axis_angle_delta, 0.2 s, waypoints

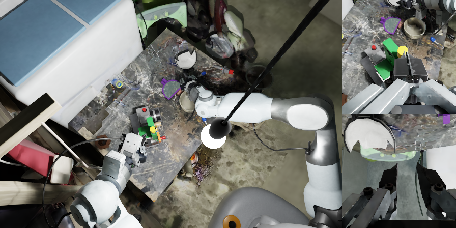R 724 -472 138, 67 -49 -55, 58 81 -2, 23. L 650 -82 378, 13 -73 -67, -98 -17 0, 0. Camera 483 17 1099, 17 -28 -94, -85 -53 0

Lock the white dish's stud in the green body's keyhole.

right position: 1.7 -2.3 -1.5; rotation: -0.84 0.20 -0.50 2.8; gripper: 2.3
left position: 0.0 0.0 0.0
